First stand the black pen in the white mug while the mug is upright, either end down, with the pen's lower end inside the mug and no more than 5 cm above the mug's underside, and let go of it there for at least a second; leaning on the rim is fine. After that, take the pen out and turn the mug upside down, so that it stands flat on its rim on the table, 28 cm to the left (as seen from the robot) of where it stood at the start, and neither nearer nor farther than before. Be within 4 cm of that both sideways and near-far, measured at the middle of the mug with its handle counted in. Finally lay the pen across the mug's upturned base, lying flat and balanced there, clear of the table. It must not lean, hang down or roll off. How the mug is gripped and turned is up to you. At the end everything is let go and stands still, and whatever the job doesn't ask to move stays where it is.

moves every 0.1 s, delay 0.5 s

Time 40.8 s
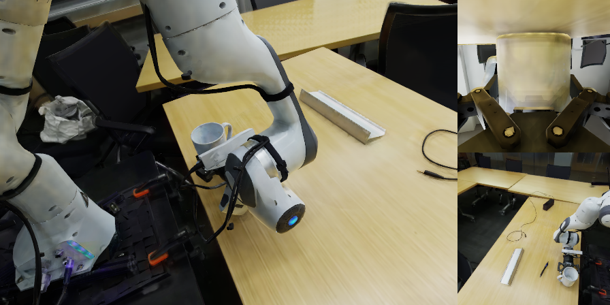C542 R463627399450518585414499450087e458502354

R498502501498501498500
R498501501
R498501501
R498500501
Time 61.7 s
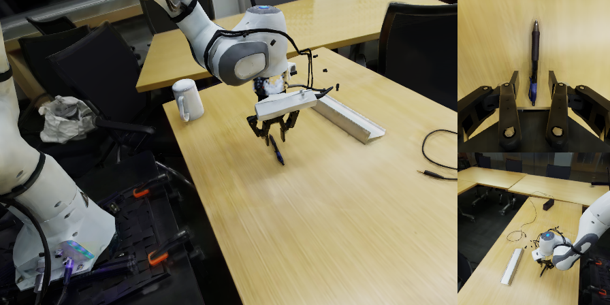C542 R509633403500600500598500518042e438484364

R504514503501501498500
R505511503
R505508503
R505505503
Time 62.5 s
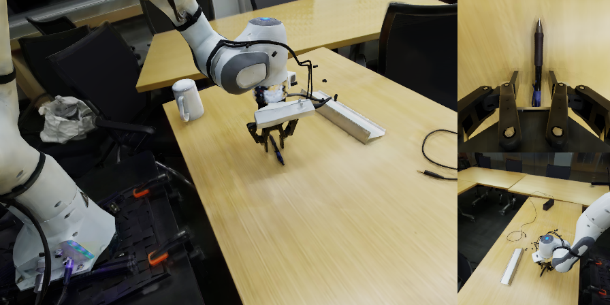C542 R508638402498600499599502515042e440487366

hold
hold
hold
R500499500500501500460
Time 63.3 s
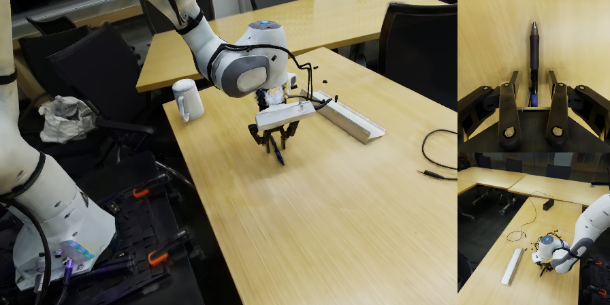C542 R509640403500600500599500515042e441488367

R498500499500500501490
R498500499500500501490
R498500499500500501490
R498500499
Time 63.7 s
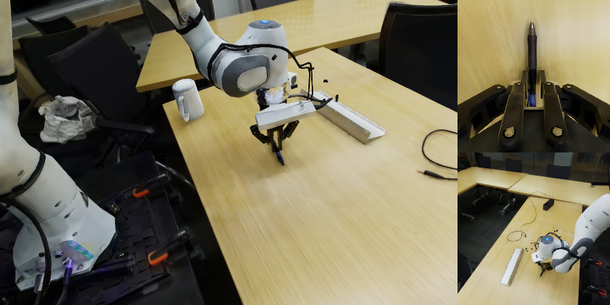C542 R510640403501600500599499514014e441488367

R498500499
R498500499
R498500499
R497488500
R496475501
R491461508500497500490
R486449515501495499490
R474445525501491499490
R463445532500488499490
R459453532500487498490
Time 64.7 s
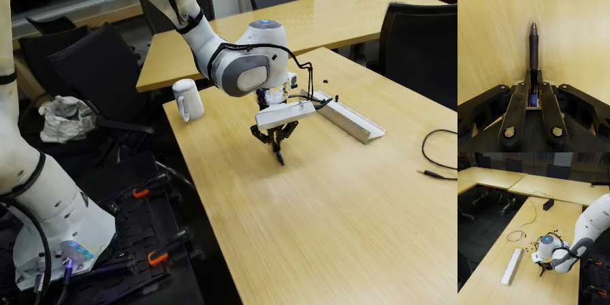C542 R510640403500600500599500514010e441488367

R460461530500487498490
R464468525500488498490
R467471523499489498490
R469472523499489497490
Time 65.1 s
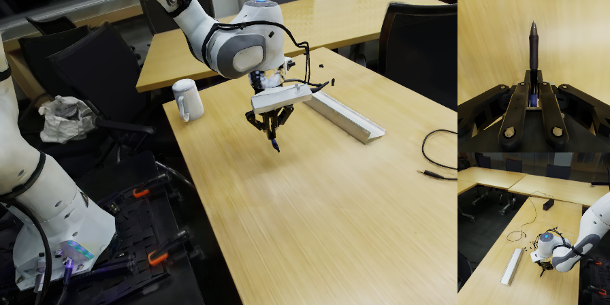C542 R506629408498600500598502518010e435483365

R469471524500488497490
R469471525500489497490
R469470525500489497490
R469470525500489497490
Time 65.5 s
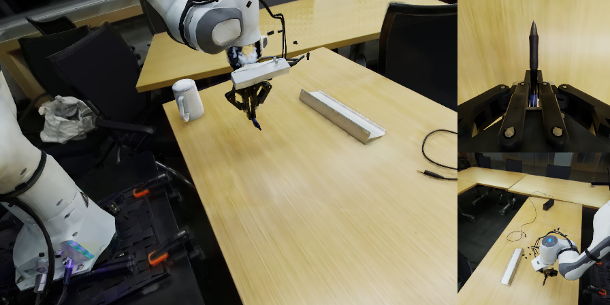C542 R494618420497600500595503530010e425477364

R480477516500492497490
R479478516500492497490
R478479518500491497490
R474478523500490497490
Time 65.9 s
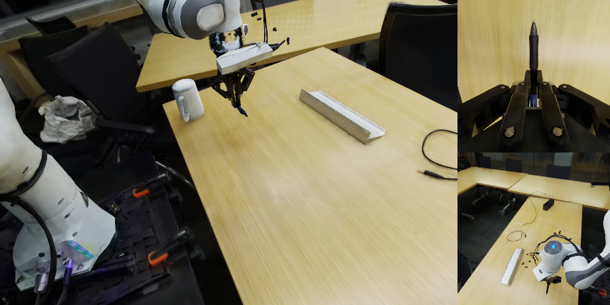C542 R485613427497600500592503539010e420474363

R470478528500490497490
R469479530500490497490
R471480531500491497490
R471484532500492497490
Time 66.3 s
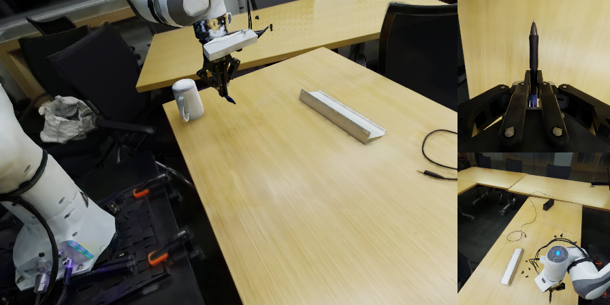C542 R476606436497600500588502548010e415472363

R472488533500493497490
R472490534500493497490
R472494535500493497490
R474497535500494497490
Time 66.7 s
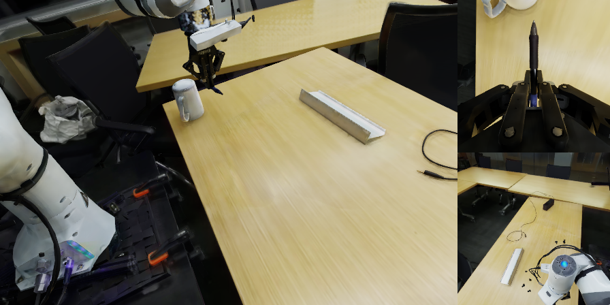C542 R466602444497600500583503556010e411471363

R477500533500495498490
R485502528500497498490
R490504524
R494506521500499498490
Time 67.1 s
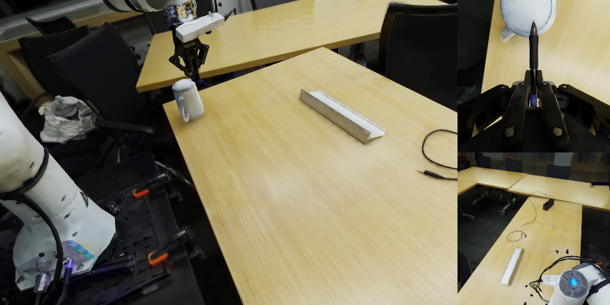C542 R455599453497600500578502563010e408471365

R495506520
R495505518501499498490
R496504517
R498503516501499498490
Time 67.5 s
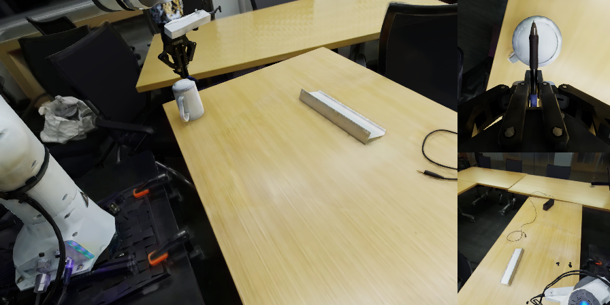C542 R446599461498600499574502567010e408471367

R499502516501499497490
R499502517502499497490
R498502516502499497490
R500502514
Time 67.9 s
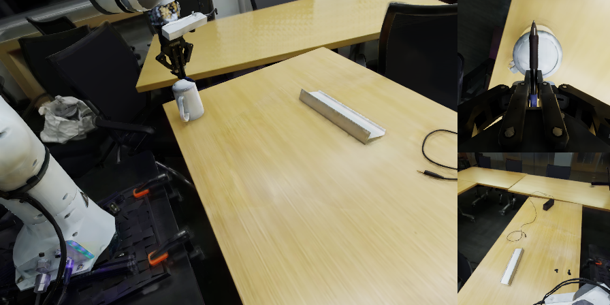C542 R443601464497600499574503568010e409473370

R502501513502500498490
R504500512502500498490
R505499511502500498490
R504499511502500497490
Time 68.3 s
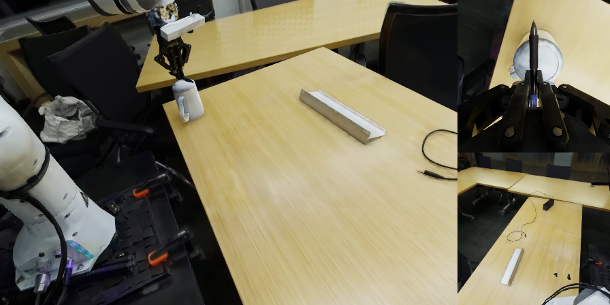C542 R441602466498600498573503568010e409473371

R504499510502500497490
R503500509
R502500507
R501501504
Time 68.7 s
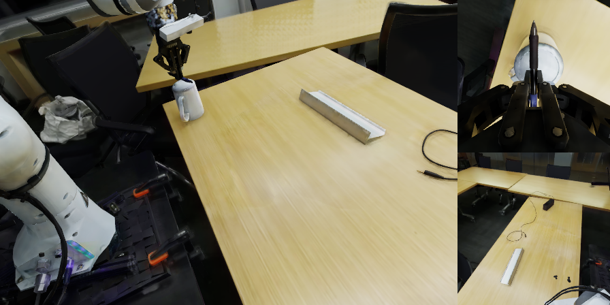C542 R440603466497600498572503569010e409474372

R501500502
hold
hold
hold
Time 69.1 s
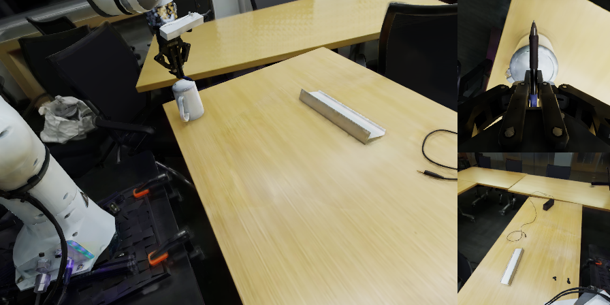C542 R441602468499600499572501569010e410474373

R500505498
R499509498
R499510497
R499512497
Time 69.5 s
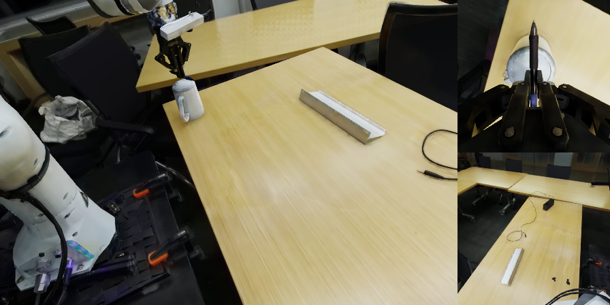C542 R441603469500600500573500569010e410474373

R499512496
R499511496
R499510495
R500510495
R500507495
R500505495
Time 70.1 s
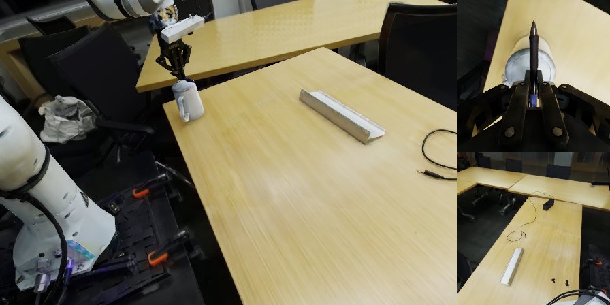C542 R441605470500600500572500569010e411475374

R500503495
R501501495
R501501495
R501500496
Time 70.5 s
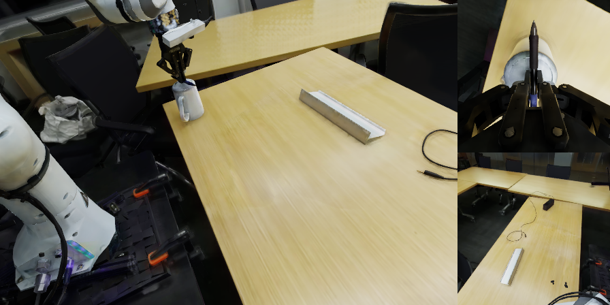C542 R441607470500600500572500569010e412476375

R501499497
R501499497
R501499497
R500499497
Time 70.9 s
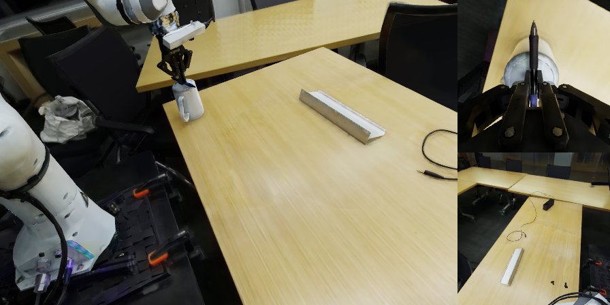C542 R441609469500600500572500569010e413476376

R500499497
R500499498
hold
hold
R499499500500500501530
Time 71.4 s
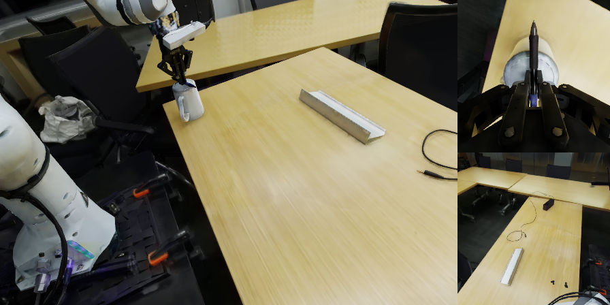C542 R441609469500600500573500569010e412476376

R499499500500500501530
R499499500500500501529
R499499501500500501519
R500499501500500501509
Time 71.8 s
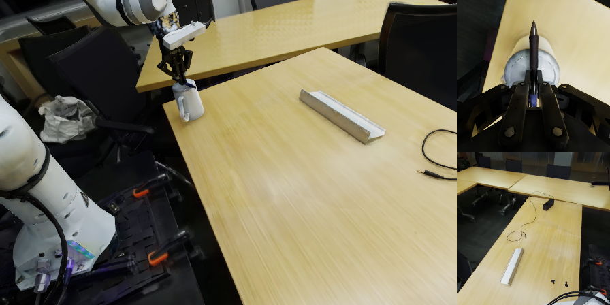C542 R441609468500600500573500569010e412476375

hold
hold
hold
hold
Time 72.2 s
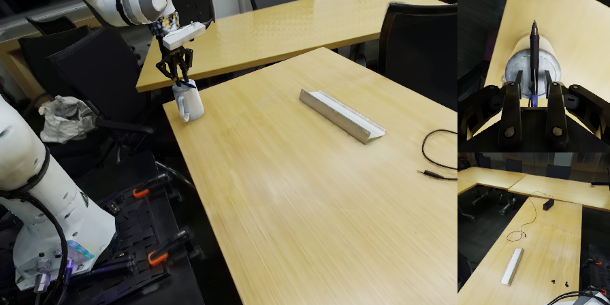C542 R441609468500600500573500569035e412476375

hold
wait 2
R499485501
R499471501
R499451501500499500540
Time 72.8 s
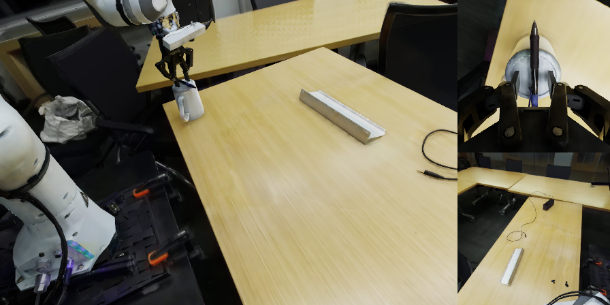C542 R441609468500600500573500568040e412476375

R500436500500500499540
R500426499500500499540
R499421498500500499535
R499444497500499499526
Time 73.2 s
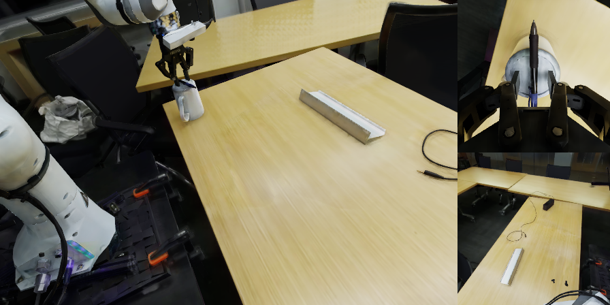C542 R441608468499600500573501568040e411475374

R500470498500499499516
R500493498500500500506
R501505500
R501508500
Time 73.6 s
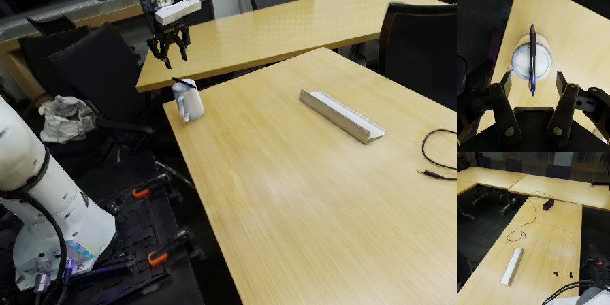C542 R441593469499600500573501568062e407472369

R501508501
R501507501
R500504502
R500502503
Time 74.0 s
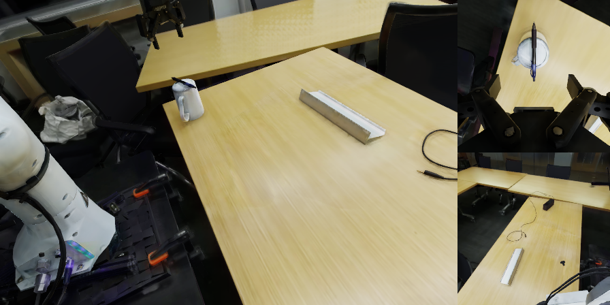C542 R441577469500600500573500568087e401469363

R501500503
R501499503
R501499503
R501499502
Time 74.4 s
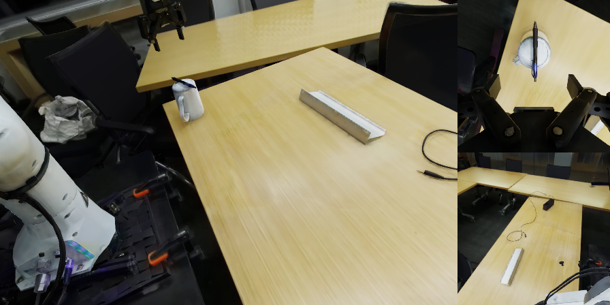C542 R441578468499600499573501568087e402469363

hold
hold
hold
hold
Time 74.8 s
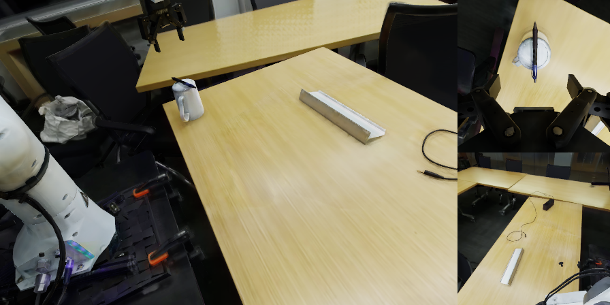C542 R441579468499600499573501568087e402469364

hold
hold
hold
hold
